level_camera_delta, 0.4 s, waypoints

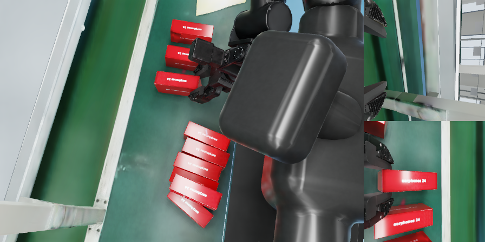R 35 938 364, -51 85 10, 20 0 98, 40. L -218 715 -125, -87 27 42, 43 -2 90, 82. Camera 994, 0 96 27, 100 0 0

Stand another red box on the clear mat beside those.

R507513500500500499480
